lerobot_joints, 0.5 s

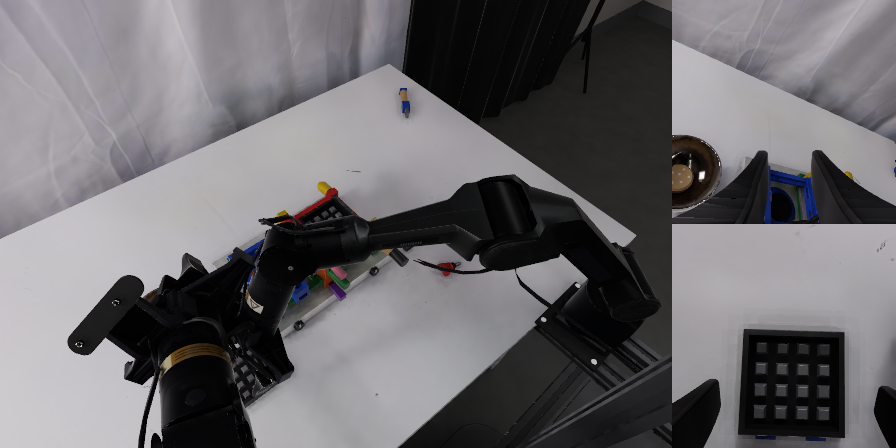R joints 48 137 -117 19 54 -44, 272 199 61, 0 45 -90, 100 1 1, 99. L joints -19 49 -35 4 10 -39, 295 215 290, 91 -23 -35, -2 -86 51, 26. Camera 0 227 697, 49 -37 -79, -60 -80 0
{"right_j1.pos": 48.3, "right_j2.pos": 136.9, "right_j3.pos": -117.0, "right_j4.pos": 19.4, "right_j5.pos": 54.0, "right_j6.pos": -43.6, "right_grip.pos": 99, "left_j1.pos": -18.9, "left_j2.pos": 48.9, "left_j3.pos": -34.9, "left_j4.pos": 4.2, "left_j5.pos": 10.4, "left_j6.pos": -39.1, "left_grip.pos": 26}

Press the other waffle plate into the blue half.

{"right_j1.pos": 48.7, "right_j2.pos": 139.4, "right_j3.pos": -117.9, "right_j4.pos": 20.5, "right_j5.pos": 52.1, "right_j6.pos": -44.6, "right_grip.pos": 100, "left_j1.pos": -18.9, "left_j2.pos": 48.9, "left_j3.pos": -34.9, "left_j4.pos": 4.2, "left_j5.pos": 10.4, "left_j6.pos": -39.1, "left_grip.pos": 25}
